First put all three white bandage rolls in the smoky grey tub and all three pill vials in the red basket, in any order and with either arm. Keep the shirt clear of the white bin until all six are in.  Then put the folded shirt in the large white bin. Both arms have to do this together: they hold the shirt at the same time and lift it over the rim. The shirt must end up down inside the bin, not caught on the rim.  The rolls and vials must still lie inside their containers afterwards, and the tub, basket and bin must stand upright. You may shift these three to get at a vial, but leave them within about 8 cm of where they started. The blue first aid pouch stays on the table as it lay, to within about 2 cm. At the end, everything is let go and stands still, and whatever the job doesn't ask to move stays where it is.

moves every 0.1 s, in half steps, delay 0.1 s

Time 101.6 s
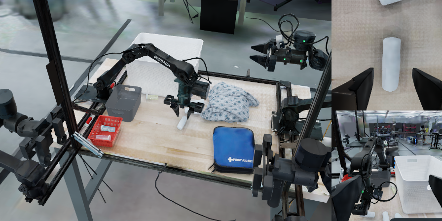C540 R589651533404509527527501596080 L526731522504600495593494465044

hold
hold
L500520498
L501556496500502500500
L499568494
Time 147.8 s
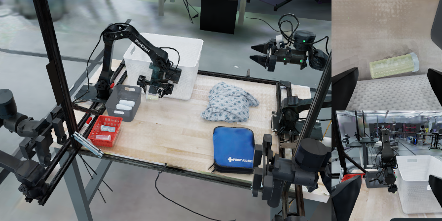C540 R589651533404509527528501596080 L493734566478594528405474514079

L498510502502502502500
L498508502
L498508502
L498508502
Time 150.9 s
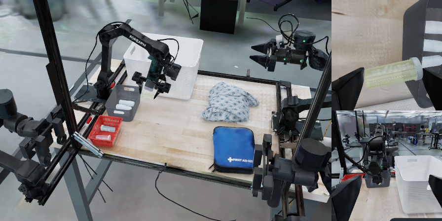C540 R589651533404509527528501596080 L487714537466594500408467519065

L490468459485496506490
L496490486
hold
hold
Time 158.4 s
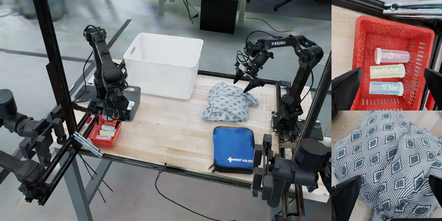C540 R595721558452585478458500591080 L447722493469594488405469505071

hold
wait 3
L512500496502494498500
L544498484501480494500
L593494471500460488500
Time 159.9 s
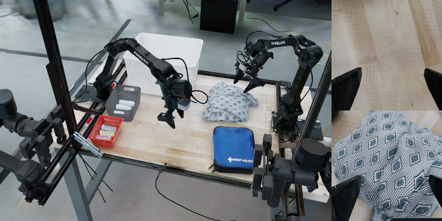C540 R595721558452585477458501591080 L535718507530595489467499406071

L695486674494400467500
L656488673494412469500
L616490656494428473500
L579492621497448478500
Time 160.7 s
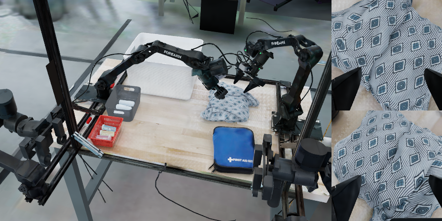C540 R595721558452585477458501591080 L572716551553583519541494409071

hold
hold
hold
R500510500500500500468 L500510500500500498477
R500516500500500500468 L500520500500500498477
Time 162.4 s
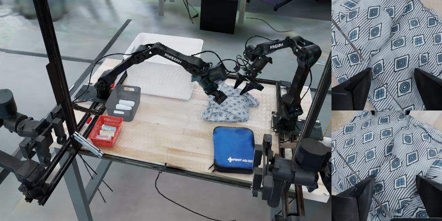C540 R594727559450584479458498591048 L573723550555582518541493409048

R503514496 L496520501
R503514496 L496522501
R503514496 L496522501
R503514496498498498500 L496522501
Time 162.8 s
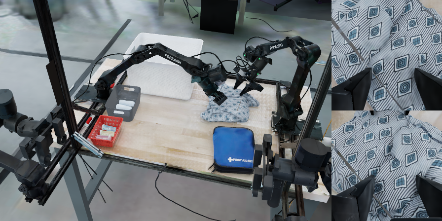C540 R594728559450584479458497591048 L573724550555581518541493409048

R505516495 L496522501
R505516495 L496524503
R503516496 L496524503
R503512496 L494522503
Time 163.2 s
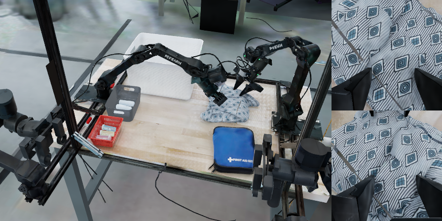C540 R594729559449583479458497591048 L573725550556581518541492409048

R505510495 L494520503
R505510495 L494518503
R505510495 L495520505
R505510495 L495520505
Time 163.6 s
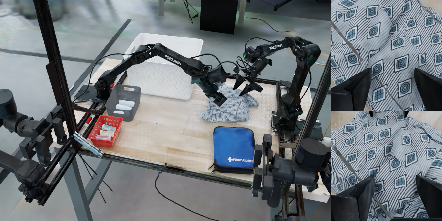C540 R594729559448583479458497590048 L573725550556581518541492409048

R505510495 L495518505
R505510495 L495518505
R505510495 L494518503
R505510495 L495518505
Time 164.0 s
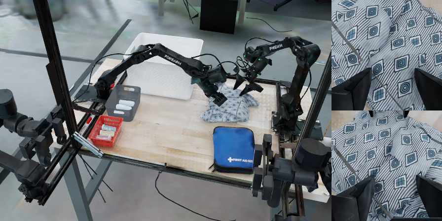C540 R594729559448583479458497590048 L573725550556581518541492409048

R505510495497500496460 L495520505501498504460
R505510495497500496460 L495520505501498504460
R508510497499500494460 L494524503501500506462
R507510495497498494474 L493524505501500506480
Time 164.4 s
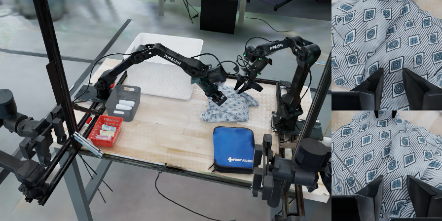C540 R593727558447582478457496590013 L573725549556581517540491409010

R514514496499500490488 L495522509503498506491
R508510499499500494491 L495522507503498506491
R508510499499500496491 L495520509503498504491
R506510499499500496491 L495520509
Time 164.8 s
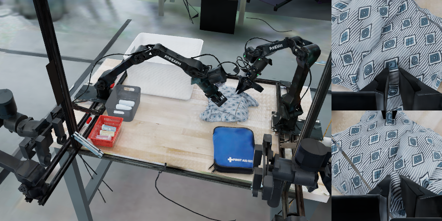C540 R594728558448582477457498590010 L573725549556581518540492409010

R506510499 L493522509
R506510499 L495520509
R506510499 L493520509501498506491
R506510497 L495520509
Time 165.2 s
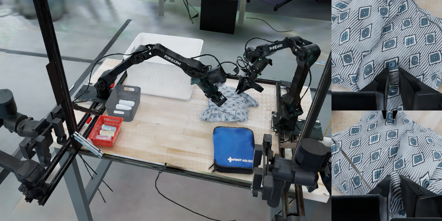C540 R594728558448582477457498590010 L573725549557581518540492409010

R506510499 L495520507
R506510499 L495520507
R506480499500500498491 L498488502502500500491
R504452499499498504491 L500458498501500496491
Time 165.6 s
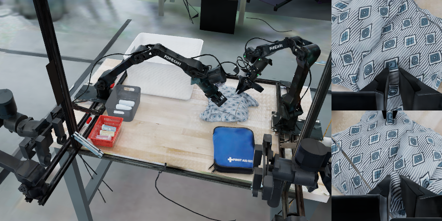C540 R594728558449583477457498590010 L573725549556581518541492409010

R510424499499510506491 L500428502502510498491
R513404490497522508491 L498404502500522498491
R514400486497528508491 L497396506500528500491
R515400488497528508491 L495400509500528502491
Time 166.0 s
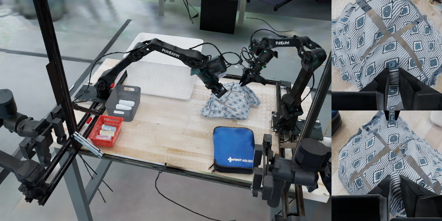C540 R596714557444581480465499594010 L573711551558580514533493406010

R513398488497528510491 L495400509501528496491
R510398487497528510491 L493400507503530492491
R508400487497528510491 L491402509504530487491
R504398487499528510491 L489398512504528481491
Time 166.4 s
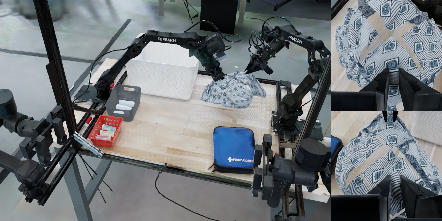C540 R598693555436576491484499599010 L573691553562578503513493401010

R499396490499528510491 L486398516501526480491
R493396493499528510491 L480400519501526480491
R484400498499526510491 L473400526499528480491
R476402501502526512491 L467404529499528480491
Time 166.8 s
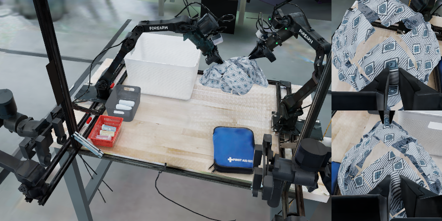C540 R597673554431572504504499600010 L570672556571570490493493400009

R463406507502528512491 L459408538500528484491
R453412512502528512491 L453414541500528488491
R446418519502522512491 L445420544498520488491
R443422526501514510491 L439424542496514488491
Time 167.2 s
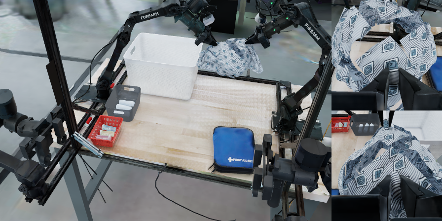C540 R589655557428567519524499597010 L562654564574562475474493404009

R440428532503506510491 L435432539497506490491
R436430535504500512491 L432432537499502490491
R436432537504498514491 L430434538498500486491
R437432539504500518491 L431436540496500482491
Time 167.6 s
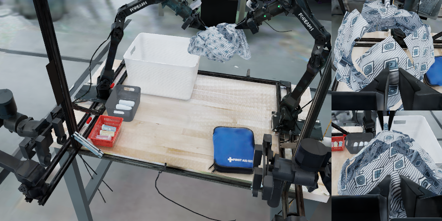C540 R576640564425561524528498596010 L549640572577557471470493405009

R442440534504500516491 L436444537496502484491
R445444529504498514491 L442446534496500486491
R466468517501498506491 L468468518499500492491
R489490506 L489486506
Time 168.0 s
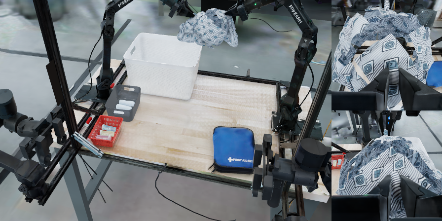C540 R565628571419553525529498596010 L537630579582548470469493405009

hold
R496502501
hold
hold
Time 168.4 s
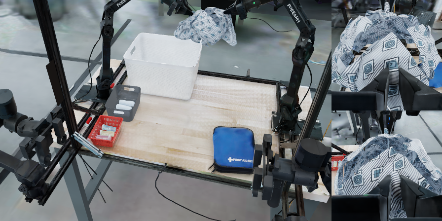C540 R565628572419553525528498596010 L536629580583547470469493405010

hold
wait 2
R487504506 L493502505
R477508511 L485506510502500502491
R472508514 L480510515503500504491
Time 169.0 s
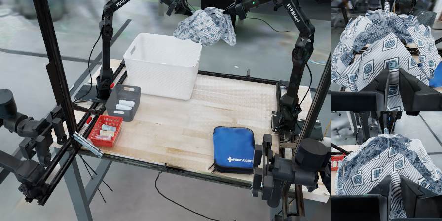C540 R563628572419553525528498596010 L535629580583548470470493405010

R472508514 L480508513503502504491
R475506511 L483506512503502504491
R476506513500498502491 L481506511
R474508514501498504491 L480506513501500504491
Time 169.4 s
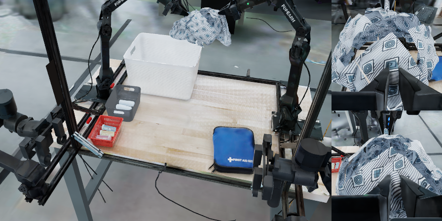C540 R558630575419553525529498596010 L530631583581551470469493405010

R472510516 L476508513
R472510514501500504491 L476508515503500504491
R477508511 L482506513
R477508511 L483504510502500502491
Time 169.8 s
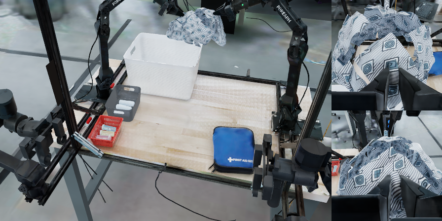C540 R553632579418550526529498596010 L526633586579554471470493405010

R475506511 L481506511501500504491
R471510512 L478508513
R471510512 L476506513503502504491
R477508511 L481506511
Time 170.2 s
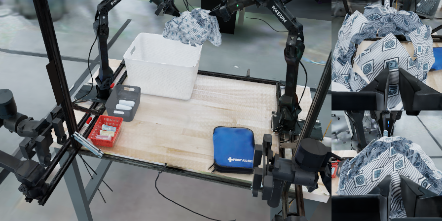C540 R549634581418551526529498596010 L521634589578556471470493405010

R477506511501498504491 L482506513502500502491
R475508511503498506491 L480508513500500502491
R472512514 L478510515503500504491
R472512514501498504491 L478510513503502504491
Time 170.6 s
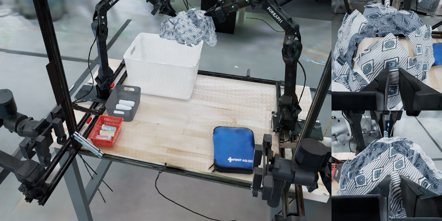C540 R545635584417549526529498596010 L518635591577557471470493405010

R477508509 L481506511
R477508509 L483508510501500504491
R475508511 L482510513
R473512512 L478510515503500504491
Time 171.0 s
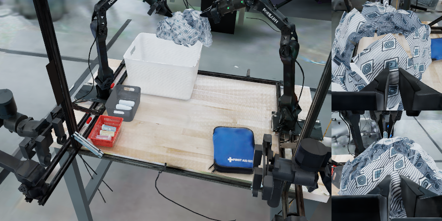C540 R540637587416548526528499596010 L513637594575560472470493405010

R473510512 L478510515
R477506509 L481508511501502504491
R477508509501500504491 L483510508
R475510511 L481512511501500504491
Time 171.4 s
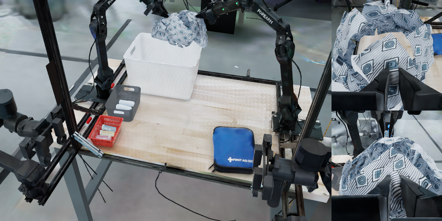C540 R536640589416547526528499596010 L509639597573562472470492405010

R475514511501500504491 L480514515503500504491
R475514511503498506491 L480514513503500504491
R479512507 L483512510
R481510507 L485512508
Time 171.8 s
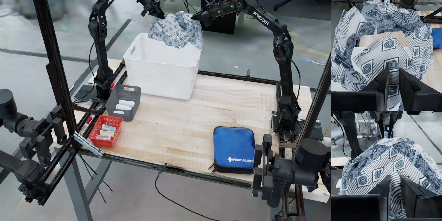C540 R531643592414545526529498596010 L504642600572564473470493405010

R479514507 L483516510
R477516511 L481520511
R477516509 L481518511
R481512507 L485516510
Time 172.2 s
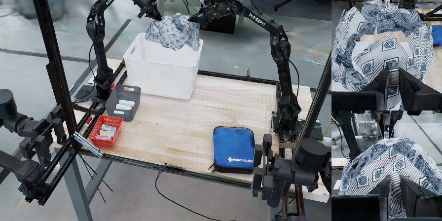C540 R527646594414545526528498596010 L500646602572564473471493405010

R483514506 L487518508500502502491
R481520507500500498491 L487522508501502504491
R481522507 L487522508501500504491
R481520507499500496491 L487524508501500504491
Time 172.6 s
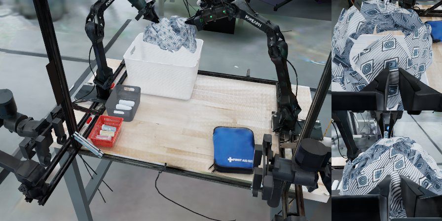C540 R525650596415546526529498596010 L498649603570565473470493405010

R483518506 L489520508
R487518506500498498491 L491522507503500504491
R486522504500498498491 L493524505
R486526502499500496491 L493528505501502504491
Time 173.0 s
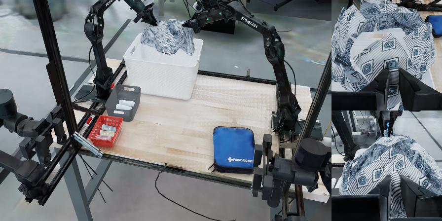C540 R522655598416548525528499596010 L495655605569568473471492405010

R486524504 L493528505501502504491
R488520504499500496491 L492522503
R488520504499498494491 L494522503503500504491
R488522502499498494491 L496526503
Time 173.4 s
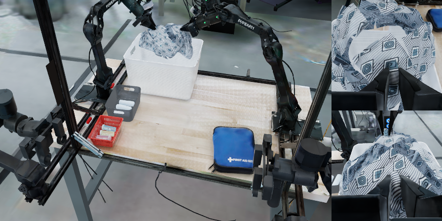C540 R520660598418551525529499596010 L494659606567569473470492405010

R490526501499500494491 L496528503501500504491
R488526504497500492491 L495528505
R490520501497500494491 L497524504503500504491
R492522503499500494491 L496524503
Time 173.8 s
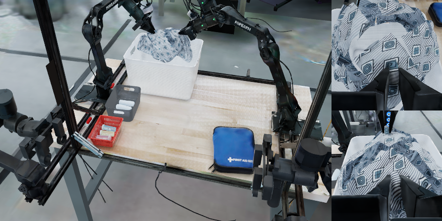C540 R518666599420555524529499596010 L493665607565572474471492405010

R492522503 L498526502503500504491
R492524503499498496491 L498530500
R492526501 L498528500501502504491
R492522501500500498491 L498524500
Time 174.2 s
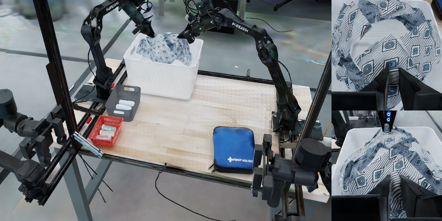C540 R517673600423559523528499596010 L492671607563574475471492405010

R494522501499500496491 L498524502502500502491
R494522501499500494491 L498528502503500504491
R492524501499500492491 L498528502
R490524503499500492491 L498528502501500504491
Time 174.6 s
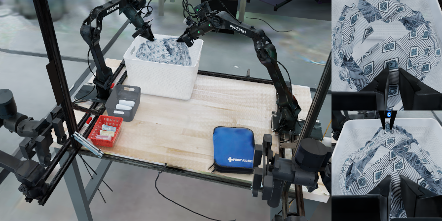C540 R517677600425562523528499596010 L491676608561576475471492405010

R492520503 L500524500
R492522501499500496491 L500524500500500502491
R494524501499500496491 L500528500501502504491
R494526501499500496491 L500528500
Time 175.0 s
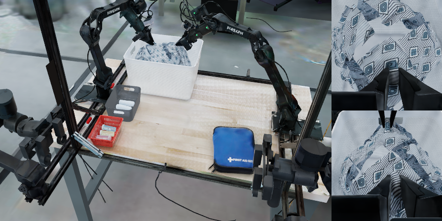C540 R516684600428566523528498596010 L491682608558577475471492405010

R494528501 L500528502503500504491
R494522501500500498491 L500526502
R496522503499500496491 L498524500503500504491
R494522501 L500528500
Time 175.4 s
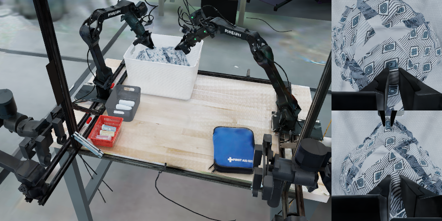C540 R515689600430568522528498596010 L491688608557579476471492405010

R496526501499500496491 L500528502501500504491
R496528503 L498530502
R496522501500500498491 L500526500501500504491
R496522503499500496491 L498528500
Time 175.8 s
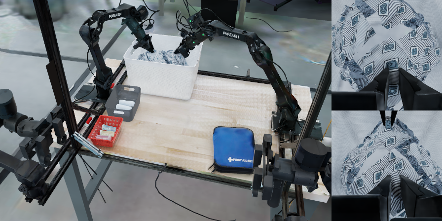C540 R514695601431569522528498596010 L491693608555580476471492405010

R494522501499500494491 L500524502503500504491
R494518503499500494491 L498526502
R496518501497500494491 L498524500501500504491
R496516503499500496491 L498522500
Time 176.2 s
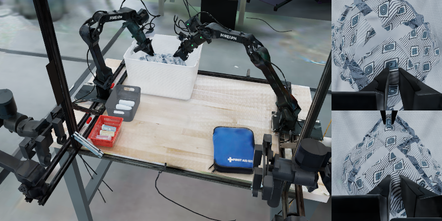C540 R513700601434572521528498596010 L491697608553581477471492405010

R496514503499500496491 L500518502
R498510502 L500514502500500502491
R498508500500500498491 L498514502
R498508500 L498514500501500504491
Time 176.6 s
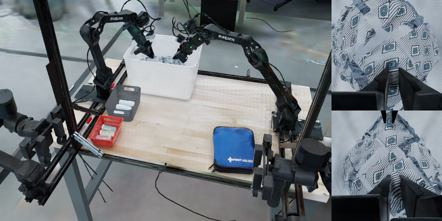C540 R513703601436574520528498596010 L491701608552582477471492405010

R498510502 L498514500
R498510502500500498491 L498512500
R500508500 L498512500
R498506500 L500510500502500502491
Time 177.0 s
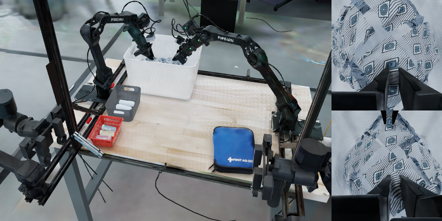C540 R513705601437575519528498596010 L491703608551583477470492405010

R498508500 L498510502
R500506502500500498491 L498512502
R500506502 L498512500
R498508500 L498510500501500504491
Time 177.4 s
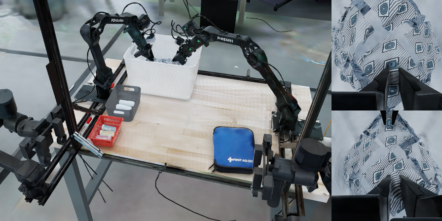C540 R513707601437575519528498596010 L491705608551583478471492405010

R500510500 L498510500
R500508500500500498491 L500510500
R498508500 L498512500
R498506500 L498510502
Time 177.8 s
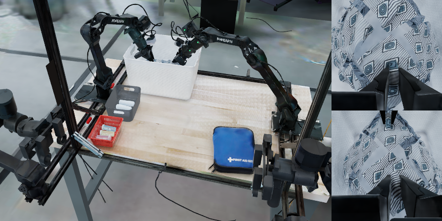C540 R513708601438576519528498596010 L491707608550584477470492405010

R500506502 L498508502
R500504500 L498504500
hold
hold
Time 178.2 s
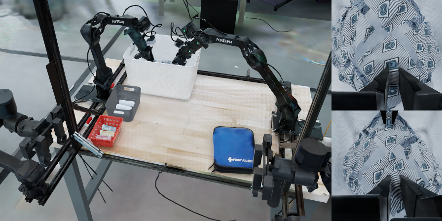C540 R512709601438576519528498596010 L491708608550584477471492405010

hold
hold
R500500502502500498539 L500502500500500502539
R500498500500500500539 L500502500500500502539
R500500500500500500531 L500500500500500500531
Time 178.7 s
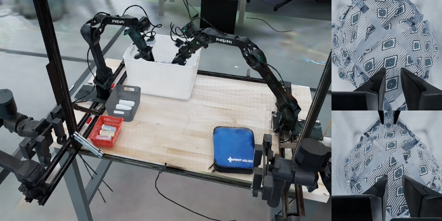C540 R513709601438576519527497596036 L490708609548585478471492405037

R500502500500500500512 L502498500500500500511
hold
hold
hold
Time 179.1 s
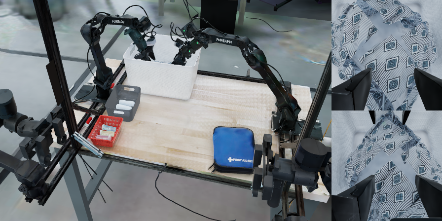C540 R512709601438576519527498596047 L490708608549585478470492405048

hold
R502476498501500504500 L498476500500498498500
R505452495501500506500 L498454500497498496500
R511420494504500514500 L502422498497498490500
R515402494507500521500 L503404494496500486500
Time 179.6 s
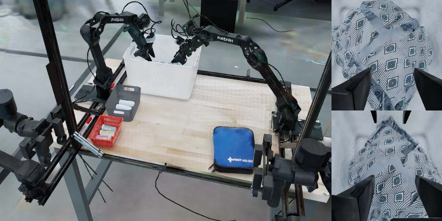C540 R513703601436574520527498596047 L490702609550584478472492405048

R515396492507500521500 L505394493496500484500
R515398494504500516500 L505396491496500486500
R517402492504498518500 L505402491496500486500
R519406489505498520500 L507406491496500486500
